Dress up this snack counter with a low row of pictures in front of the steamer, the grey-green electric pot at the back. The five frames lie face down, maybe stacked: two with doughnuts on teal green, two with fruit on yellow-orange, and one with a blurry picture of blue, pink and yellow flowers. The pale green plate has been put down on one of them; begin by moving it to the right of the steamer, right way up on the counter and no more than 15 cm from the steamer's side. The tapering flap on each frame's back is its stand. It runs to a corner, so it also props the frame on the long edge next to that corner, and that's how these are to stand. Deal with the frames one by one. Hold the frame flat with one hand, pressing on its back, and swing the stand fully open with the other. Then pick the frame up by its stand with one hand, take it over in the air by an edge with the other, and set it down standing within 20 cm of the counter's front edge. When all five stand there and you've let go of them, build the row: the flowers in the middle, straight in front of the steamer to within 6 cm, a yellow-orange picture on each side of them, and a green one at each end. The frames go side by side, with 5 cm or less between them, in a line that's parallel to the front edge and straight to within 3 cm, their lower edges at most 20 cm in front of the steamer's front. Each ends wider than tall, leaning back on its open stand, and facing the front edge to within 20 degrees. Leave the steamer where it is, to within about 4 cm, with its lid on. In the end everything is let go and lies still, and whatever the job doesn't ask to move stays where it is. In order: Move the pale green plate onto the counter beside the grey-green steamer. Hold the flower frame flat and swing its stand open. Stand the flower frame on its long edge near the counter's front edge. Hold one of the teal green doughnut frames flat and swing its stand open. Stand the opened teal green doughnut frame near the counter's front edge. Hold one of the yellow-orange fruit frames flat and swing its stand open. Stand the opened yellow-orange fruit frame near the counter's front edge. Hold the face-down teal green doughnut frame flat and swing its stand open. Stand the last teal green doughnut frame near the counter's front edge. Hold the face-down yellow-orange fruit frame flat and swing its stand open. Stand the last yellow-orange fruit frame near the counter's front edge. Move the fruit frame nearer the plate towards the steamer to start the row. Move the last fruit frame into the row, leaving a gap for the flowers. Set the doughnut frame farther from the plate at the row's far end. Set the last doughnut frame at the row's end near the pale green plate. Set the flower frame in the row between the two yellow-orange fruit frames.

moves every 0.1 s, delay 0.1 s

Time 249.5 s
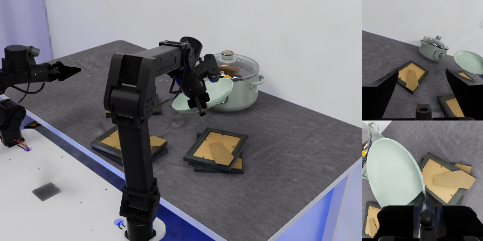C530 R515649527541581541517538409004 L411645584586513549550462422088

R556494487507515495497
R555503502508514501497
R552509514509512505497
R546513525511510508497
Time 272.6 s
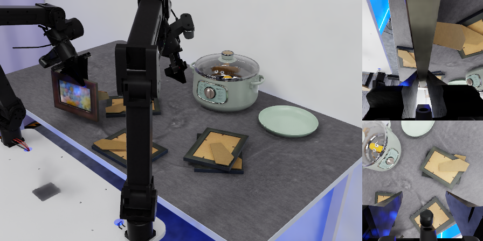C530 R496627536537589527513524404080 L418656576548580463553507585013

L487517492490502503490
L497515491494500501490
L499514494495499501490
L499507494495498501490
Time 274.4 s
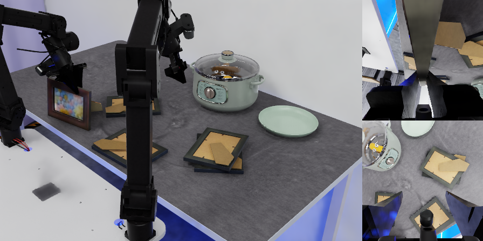C530 R496627536537589527513524404080 L414663577547576455555515582013

L495504496498500504490
L495504496498500504490
L495504496498500504490
L495504496498500504540
L495504496498500504540
L497501498498499503540
L500496499499499500522
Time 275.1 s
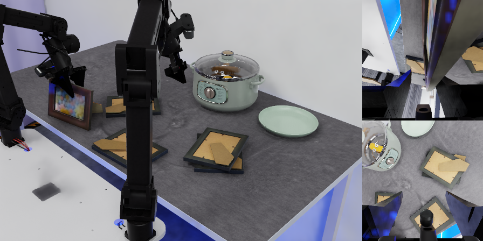C530 R496627536537589527513524404080 L413665575543578454555518581047

L501496500499499499508
L501497500
L502498500
hold
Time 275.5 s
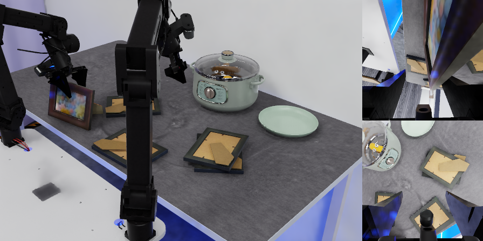C530 R496627536537589527513524404080 L413664575543577453555519582061

hold
L499486505501500498500
L497474510
L504471511506509495500
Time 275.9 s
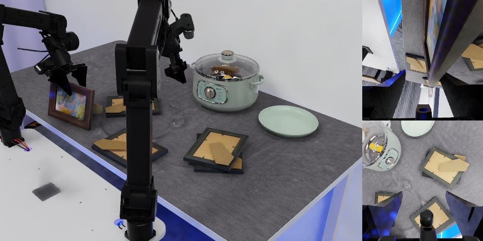C530 R496627536537589527513524404080 L413661577545577454554517582061

L512476509510519492500
L519486508514526491500
L522494505516528491500
L524499503517529491500
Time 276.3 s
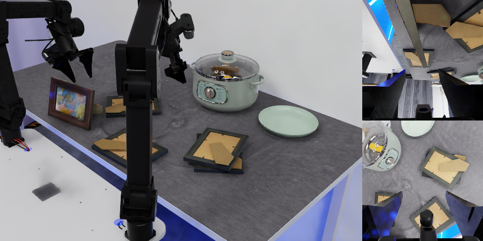C530 R496627536537589527513524404080 L418652581543578454572501570061

L526500503517529490500
L528502502517529489500
L529502500517529489500
L529504498516529488500
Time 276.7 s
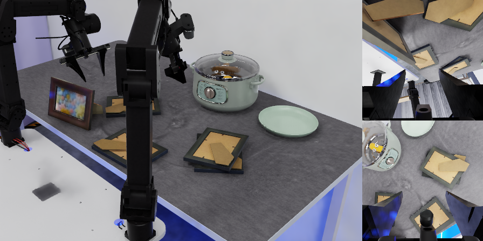C530 R496627536537589527513524404080 L428651580537582455590480538061

L528505497515529488500
R491508500499502503500 L526508496514529487493
R483517500498503504500 L525510496514530485493
R469531501496505508500 L523513495513530484488
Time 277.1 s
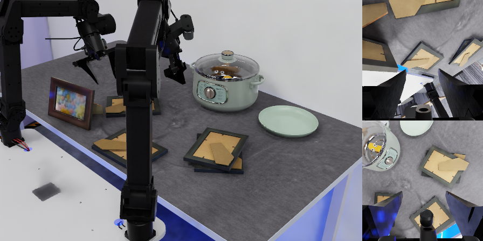C530 R495629536537589525512523403080 L438653577533583455593463500057

R459539502496507510500 L522514495513530483492
R454545502496509512494 L519516494512530482488
R452546502496509512494 L517518493511530482491
R452546502496510512494 L514519492509529481487
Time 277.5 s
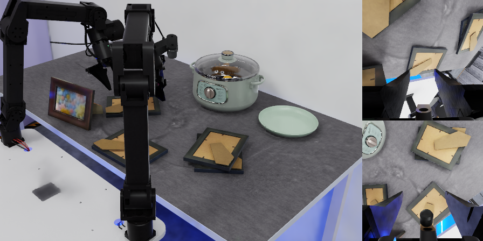C530 R481644536528594516502517401076 L444658573533583454578449463043

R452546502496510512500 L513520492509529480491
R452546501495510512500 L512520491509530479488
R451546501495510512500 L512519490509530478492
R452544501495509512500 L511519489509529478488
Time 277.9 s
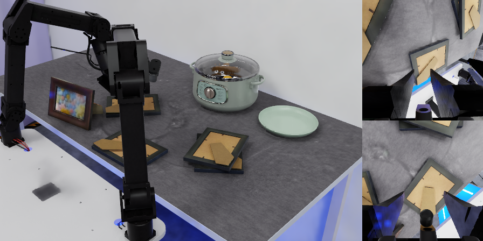C530 R463661537517598508489510401072 L447665570534580450548440436028

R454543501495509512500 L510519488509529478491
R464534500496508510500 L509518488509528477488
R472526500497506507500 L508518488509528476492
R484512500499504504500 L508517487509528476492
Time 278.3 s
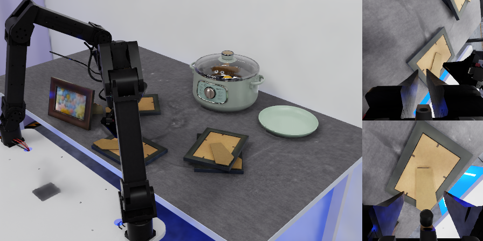C530 R449676537506600501479502402072 L449672565535577446508440420013

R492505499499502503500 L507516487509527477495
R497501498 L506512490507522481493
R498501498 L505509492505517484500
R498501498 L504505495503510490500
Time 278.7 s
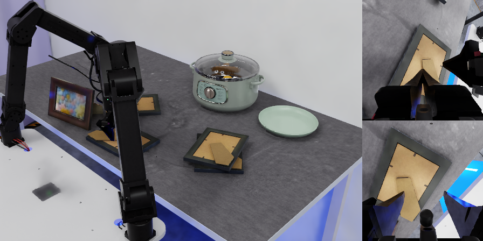C530 R446678538503600501477502403072 L449678561535574442472450418000

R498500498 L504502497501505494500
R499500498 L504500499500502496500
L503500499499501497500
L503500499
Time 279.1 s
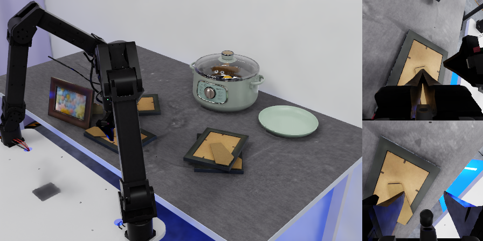C530 R446678537502600501477501403072 L450679560536573442465453419000

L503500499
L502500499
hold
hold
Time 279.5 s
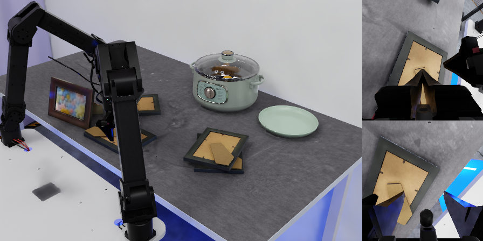C530 R446678537502600500477501403072 L450678560537572441464453420000

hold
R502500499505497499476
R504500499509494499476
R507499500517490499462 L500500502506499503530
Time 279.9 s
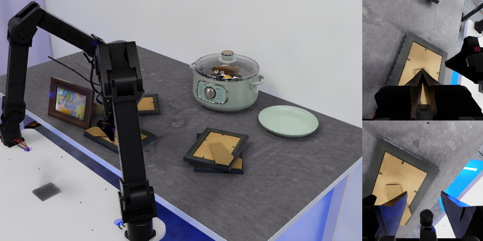C530 R446678536502600502477503403056 L450678560537572441463453420000

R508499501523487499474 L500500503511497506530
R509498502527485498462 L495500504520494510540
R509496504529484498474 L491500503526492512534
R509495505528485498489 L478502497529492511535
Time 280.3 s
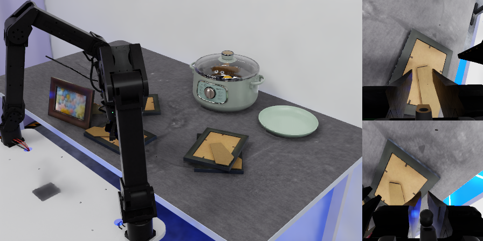C530 R450679533501596527492527404006 L450678560534583455469464412044

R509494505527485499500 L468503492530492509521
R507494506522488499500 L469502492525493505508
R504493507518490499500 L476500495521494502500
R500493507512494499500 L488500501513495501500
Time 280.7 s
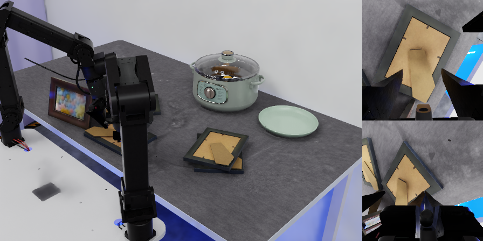C530 R453679531496585552506552415000 L439679555527595485475492404071

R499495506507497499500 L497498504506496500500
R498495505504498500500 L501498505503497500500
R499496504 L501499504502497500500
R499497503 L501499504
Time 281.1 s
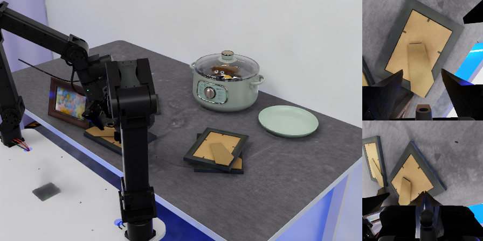C530 R454678532494582557509557419000 L437680555526596492477499403071

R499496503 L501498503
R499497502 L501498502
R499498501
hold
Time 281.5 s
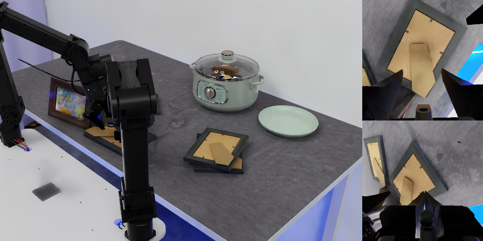C530 R453678533494581559510559420000 L437679556526596494479500402071

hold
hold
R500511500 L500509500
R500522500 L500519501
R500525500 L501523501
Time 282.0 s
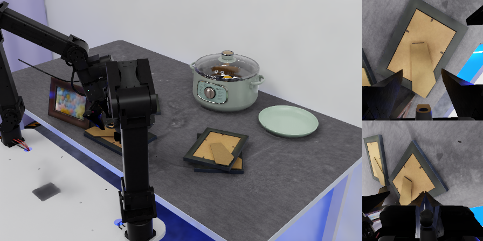C530 R453680533494581559510559420000 L437681556526596495479500402071

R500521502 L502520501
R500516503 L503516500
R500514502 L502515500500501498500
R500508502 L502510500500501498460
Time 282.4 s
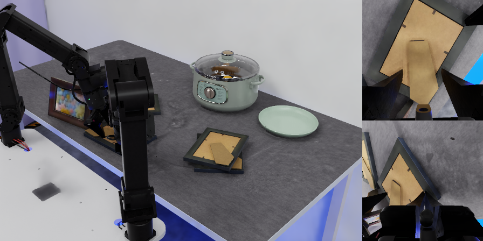C530 R453688533494581559510559420000 L437688556526596495479500402071

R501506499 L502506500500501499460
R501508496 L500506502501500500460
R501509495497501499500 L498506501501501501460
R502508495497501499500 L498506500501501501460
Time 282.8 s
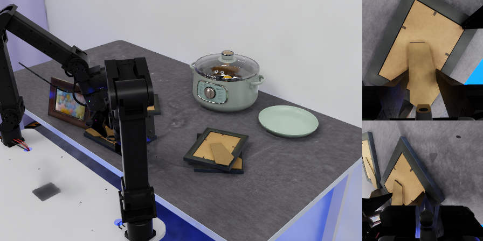C530 R453688535493579561510562422000 L438689556528596494479500402049

R502508494496501499500 L498506500500501501460
R502508493496501500500 L498506501
R502508493496501500500 L498506500
R502508493496501499500 L498506500
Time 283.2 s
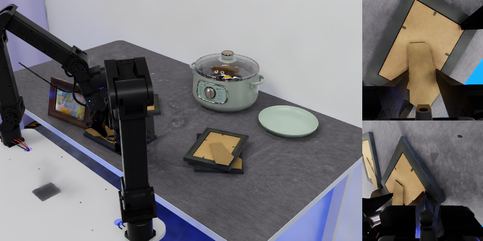C530 R453688535494578562509562422000 L437689556528596494479500402049

R502508494496500499500 L498506500
R502507494496500499500 L498506500
R502507494497500499500 L498506500
R502507494497500499500 L498506500
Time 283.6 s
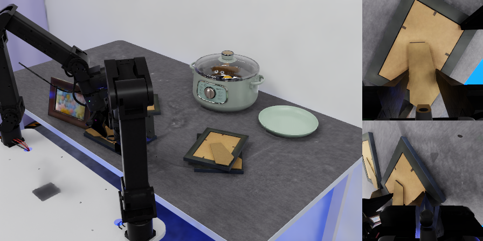C530 R453688535494578562509562422000 L437689556528596494479500402049

R502507494497500499500 L498506500
R502507494497500499500 L498506500
R502507494497500499500 L498506500
R502507494496500499500 L498506500
R502507494496500499500 L498506500
R502507493496500499500 L499500500502501507490
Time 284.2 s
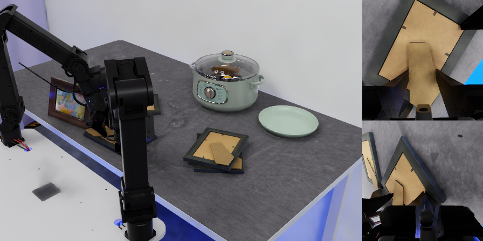C530 R453688535494578562509562422000 L438689556528596494479500402049

R502507493497500499500 L500494500503501512490
R502507494497500499500 L500491501504500518490
R502507493497500499500 L500490501504500522490
R502507493496500499500 L501489501505500523490
